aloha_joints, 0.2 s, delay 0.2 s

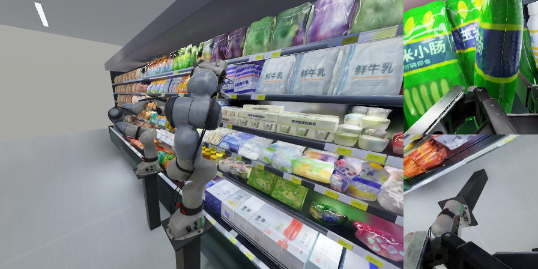R joints 53 -35 -14 -110 12 85 -116, 270 -111 852, -10 36 -93, -39 -87 -29, 88. L joints -34 -71 37 -160 126 151 103, 448 401 826, 99 10 -1, 10 -96 -27, 38. Camera -353 -946 993, 56 78 -27, 81 -58 0
[-0.595, -1.248, 0.637, -2.788, 2.197, 2.642, 1.802, 0.43, 0.917, -0.614, -0.251, -1.924, 0.206, 1.483, -2.026, 1.00]

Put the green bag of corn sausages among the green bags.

[-0.592, -1.251, 0.637, -2.784, 2.199, 2.647, 1.806, 0.00, 0.917, -0.614, -0.251, -1.924, 0.206, 1.483, -2.026, 1.00]
